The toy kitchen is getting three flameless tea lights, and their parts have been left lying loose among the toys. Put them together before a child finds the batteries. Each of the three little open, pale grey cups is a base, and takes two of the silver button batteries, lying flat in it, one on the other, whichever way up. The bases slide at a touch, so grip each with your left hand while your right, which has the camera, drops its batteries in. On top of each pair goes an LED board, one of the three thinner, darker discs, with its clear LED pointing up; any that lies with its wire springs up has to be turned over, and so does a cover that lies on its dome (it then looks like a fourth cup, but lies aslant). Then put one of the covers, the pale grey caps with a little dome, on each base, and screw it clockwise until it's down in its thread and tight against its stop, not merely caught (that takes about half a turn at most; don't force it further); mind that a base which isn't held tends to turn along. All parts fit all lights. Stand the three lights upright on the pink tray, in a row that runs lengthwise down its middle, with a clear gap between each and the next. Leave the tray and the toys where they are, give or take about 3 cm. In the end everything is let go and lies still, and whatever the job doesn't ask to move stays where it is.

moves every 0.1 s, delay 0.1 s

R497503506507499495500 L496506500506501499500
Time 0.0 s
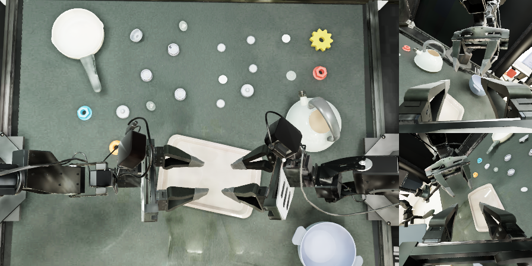C584 R520668249415553501535555576051 L511667250600508504492553584052

R495507511514498491500 L493511499512501497500
R491506513514496488500 L491515499516501496500
R489503513511495487500 L490516498517501496500
R489503513506494486500 L490516497517502496500
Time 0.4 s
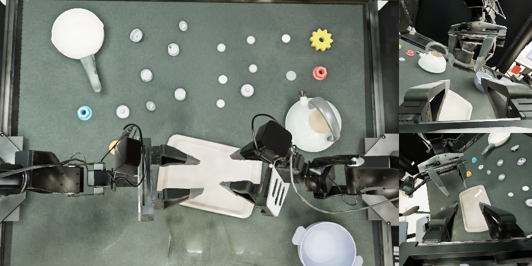C584 R520673253422562508536535587051 L509671251600506505493541591052

R489502514504493486500 L490516497517502495500
R488501514501492487500 L489516496517502495500
R487501514499490489500 L489515496517501495500
R487500514497488491500 L489515496517501496500
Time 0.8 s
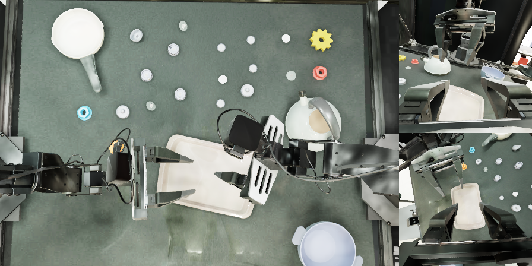C584 R517676259435576505530520593051 L505678251600500504496522598052

R487500514496487492500 L489515496517501496500
R487500514495486493500 L487520495513501495500
R487500513495484495500 L484524494508501494500
R487499513495484496500 L488516494504501495500
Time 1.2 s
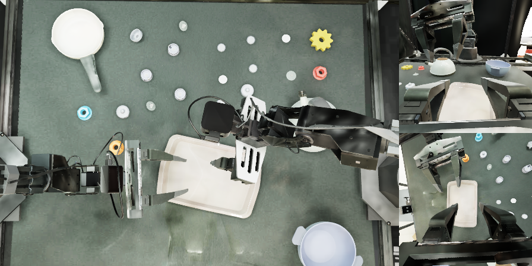C584 R515680264446584492515519597051 L502685251600495504496503600052

R487498514495484497500 L493507495502501498500
R487498514496483498500 L497501496
R487498514497483498500 L498500497
R488499515500484497500 L498499497
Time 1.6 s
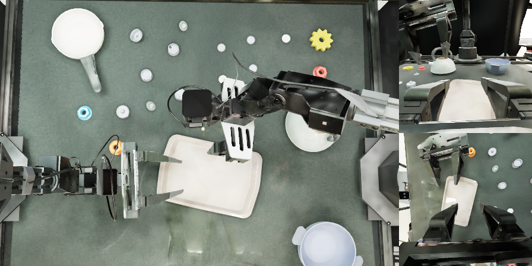C584 R512683269456587477494523597051 L500688250600492504496501600052

R487498515503484497500 L498500497
R488498515506484497500 L498499497
R488498515508484497500 L499499497
R488497516508484497500 L499498499
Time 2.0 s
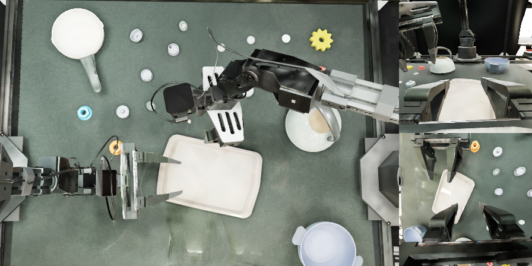C584 R510686275467590473476520595051 L500688250600492503497501600052

R488498516508484497500
R488498515508484498495
R488498516509484498495
R487497515509483499500 L501498501
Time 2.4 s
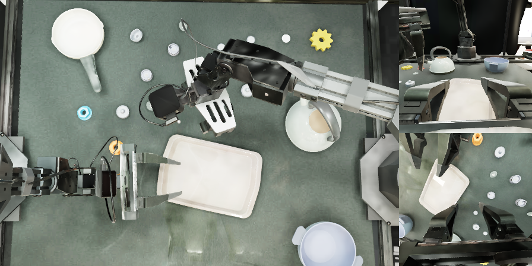C584 R507690281479595476458513590048 L499688249600493503497501600052

R487497514509483499500
R487496514509483499500 L501498501
R486496512509483499500
R486496512509482500500
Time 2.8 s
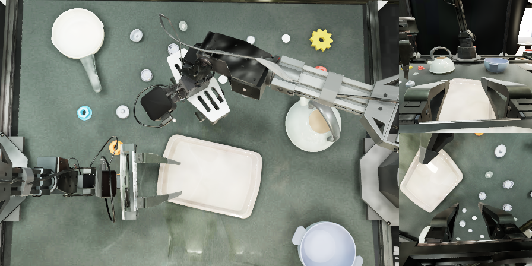C584 R505693287487597482443508582047 L499688249600492503497501600052

R485496511509481500500
R485496512509481500500
R485496513509481499500
R484497514509482498500
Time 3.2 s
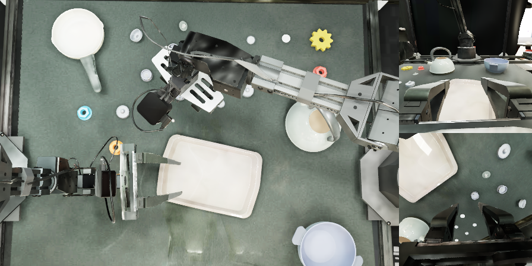C584 R502697295495599491425502566047 L499688249600492503497501600052

R485498512509483497500
R488495507507488498500
R490495501504493501500
R491496498502497502500
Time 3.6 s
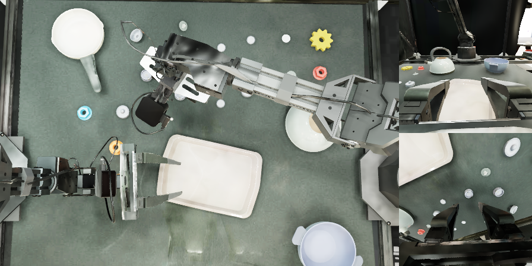C584 R500700300502600499415503552047 L499688249600492503497501600052

R492496498502498503500
R492495497501498504500
R492495496501498504500
R495498495
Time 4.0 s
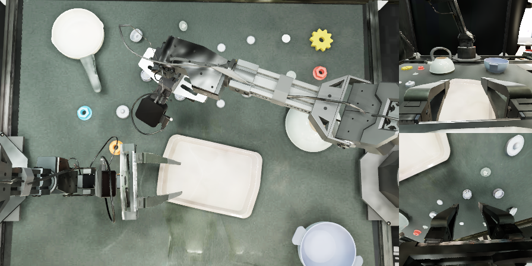C584 R499703301502600500414501550047 L499688249600492503497501600052

R495498495
R495497495
R495493495
R496491495
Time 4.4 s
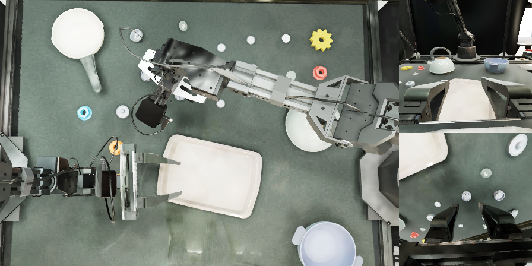C584 R498705301501600500413501550047 L499688249600492503497501600052

R496489495
R496489495
R496489495
R496490495
R496490496
R497490498
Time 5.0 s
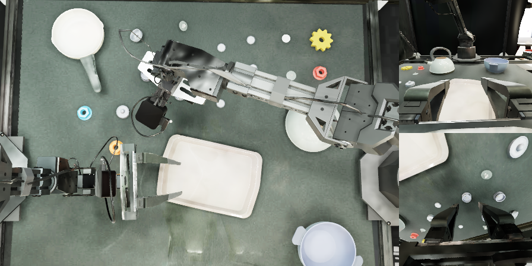C584 R498705300501600500413501549047 L499688249600492503497501600052

R498492500
R499495501
R500498501
hold
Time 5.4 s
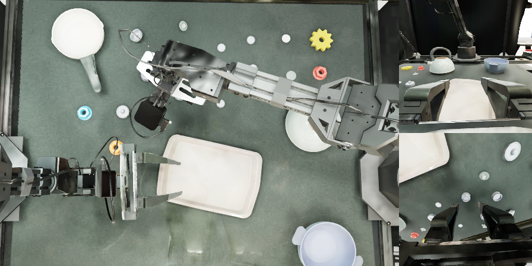C584 R497703300500600500413500549047 L499688249600492503497501600052

hold
hold
hold
R502507498
R502511496
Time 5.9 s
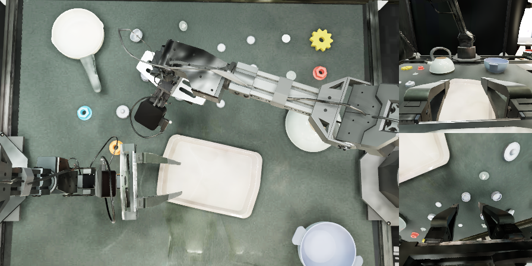C584 R497703300500600500413500549047 L499688249600492503497501600052

R502511495
R500510496
R500510497
R500509498
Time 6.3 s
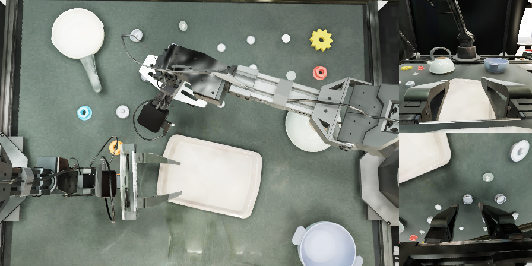C584 R498707299500600500413499549047 L499688249600492503497501600052

R500510498
R500511498
R500513498
R500512498
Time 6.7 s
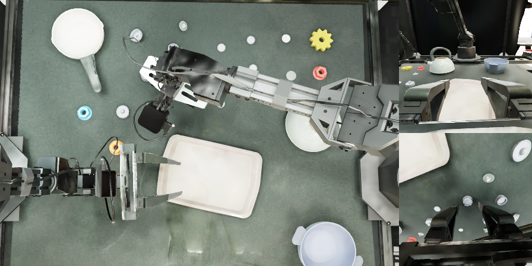C584 R498708299499600501413499549047 L499688249600492503497501600052

R501510497
R501509497
R502510498
R501509498
R501509497
R502509497
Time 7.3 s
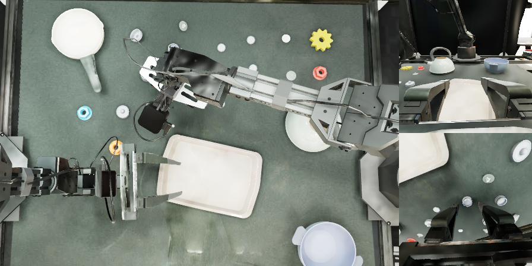C584 R498709299498600501413498549047 L499688249600492503497501600052

R502507499
R501504500
hold
hold
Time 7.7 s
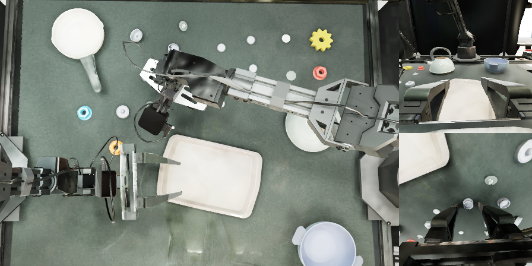C584 R498711298499600500413499549047 L499688249600492503497501600052

hold
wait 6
R500499501500500499460
R500500500500500499460
R499499501500500500466
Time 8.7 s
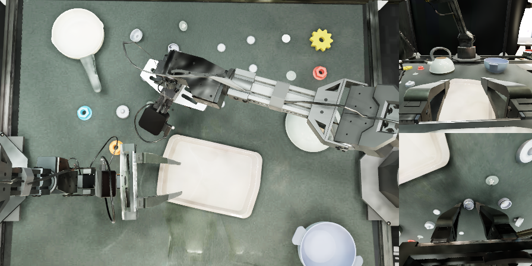C584 R498711298500600500413500549029 L499688249600492503497501600052

R498499501500500501475
R498499501500500501475
R498499500500500500475
R499480499
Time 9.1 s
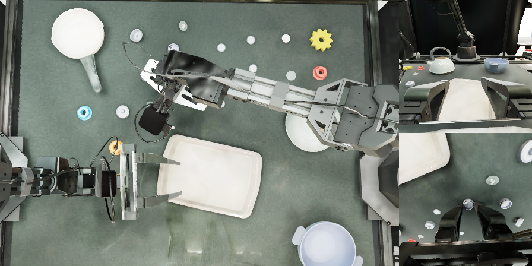C584 R498711298500600500413500549025 L499688249600492503497501600052

R501461498
R510450484500495501490
R515441471501490503490
R522445456501486502490
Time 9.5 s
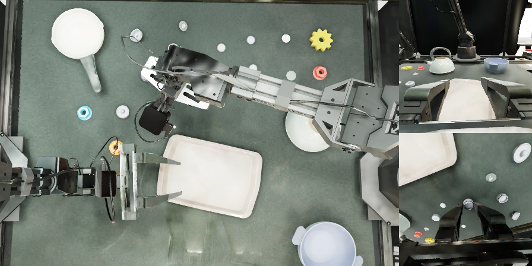C584 R501702296502600500412502547025 L499688249600492503497501600052

R527454449500484501490
R522459446500483501490
R515462444500482500490
R503470450500484500490
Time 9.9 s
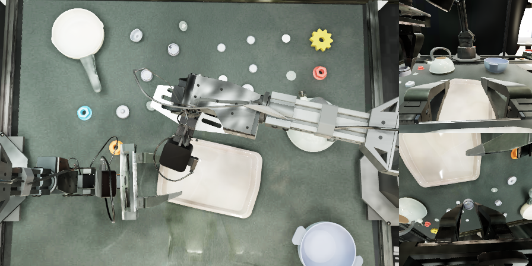C584 R507686279500600500405500531025 L499688249600492503497501600052

R494477456500486500490
R488480462500487500490
R489485476500491501490
R487491478500492500490
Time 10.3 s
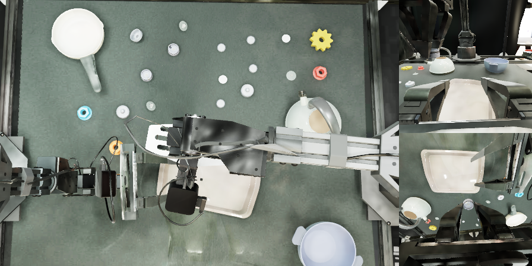C584 R505678264500600500401500515025 L499688249600492503497501600052

R485493478500492500490
R485494477500492500490
R486494477500492500490
R489495482500494500490
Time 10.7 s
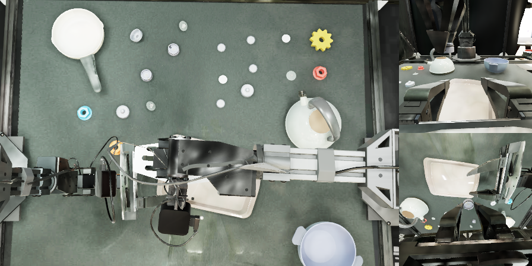C584 R500675257499600500400499507025 L499688249600492503497501600052

R493497490500496499490
R497502493500497499490
R498507495
R499509495500497500490
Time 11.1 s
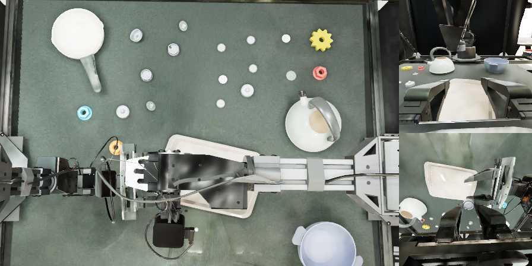C584 R497675254500600500400500503025 L499688249600492503497501600052

R499509494500497500490
R500510493500497500490
R502512494500497499490
R502511494500497499490
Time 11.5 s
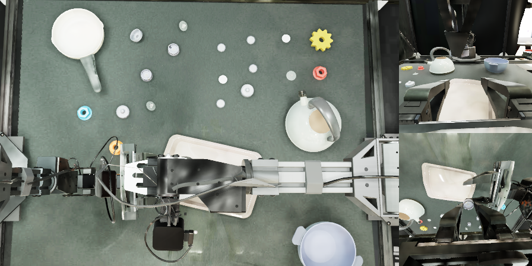C584 R496677252499600500400499501025 L499688249600492503497501600052

R502507497
R503505498
R503505498
R503505498
R502504498
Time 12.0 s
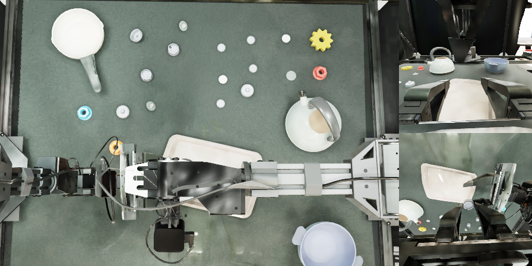C584 R496678251499600500400499500025 L499688249600492503497501600052

R502503498
R501502499
hold
hold
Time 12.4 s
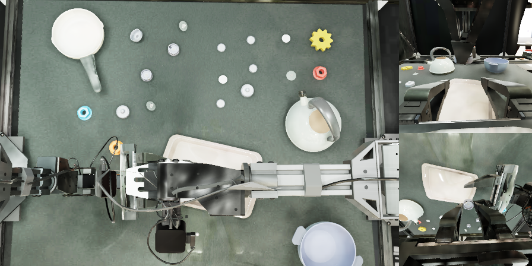C584 R497679251500600500400500499025 L499688249600492503497501600052

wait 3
R501506499
R503512499
R502513499
R501508499
R501505499
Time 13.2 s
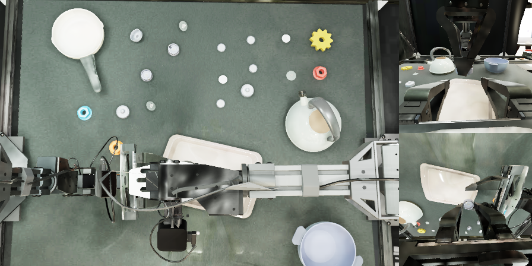C584 R498683251501600500400501499025 L499688249600492503497501600052

R500504500
R500504500
R500504500
R500504500
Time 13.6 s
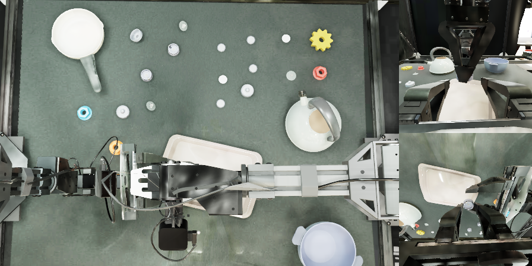C584 R498686251500600500400500499025 L499688249600492503497501600052

R499503500
hold
hold
hold
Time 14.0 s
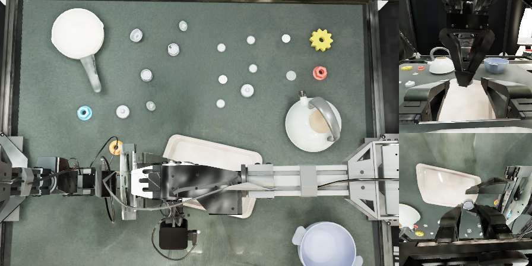C584 R498687251500600500400500499025 L499688249600492503497501600052

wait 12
R500499500
R500498499
R499498499
R499498499
hold
R499499499
R499499499
R499498499
R499499499
R498499500
hold
R499498500
hold
hold
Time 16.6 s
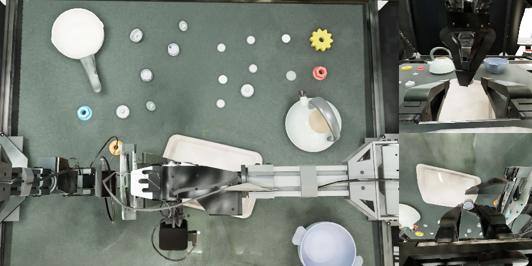C584 R498687250500600500400500499025 L499688249600492503497501600052

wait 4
L500500499500501499464
L500501500500500500464
L500501500500500500477
L500502500500500500492
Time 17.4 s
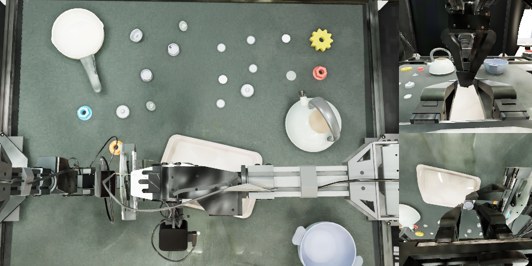C584 R498687250500600500400500499025 L499687249600491502498501600025

L500502500500500501492
L500502500500500501492
R500500501500500500518 L500502500
R500500500500500500518
R500501500500500500516
hold
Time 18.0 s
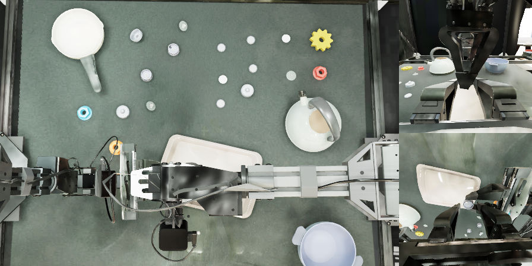C584 R497687250500600500400500499041 L499688249600492503497501600025

hold
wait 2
R500485500
R500470500
R500464500
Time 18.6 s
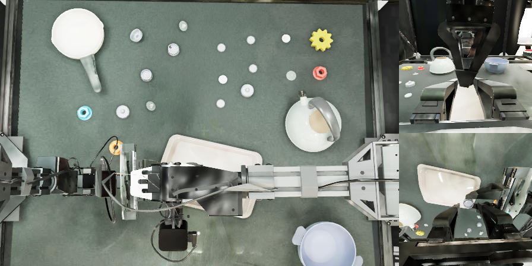C584 R498685250500600500400500499042 L499688249600492503497501600025

R506468511
R512472523
R511479523
R514497528
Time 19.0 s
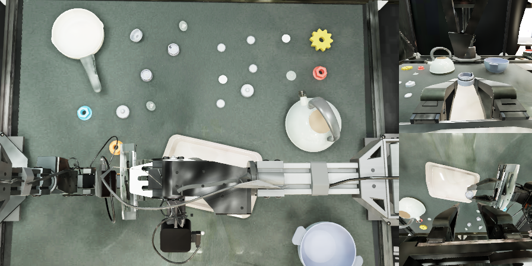C584 R499675253500600500400500499042 L499688249600492503497501600025

R517513529
R518520532
R515515527
R516516528500501500496
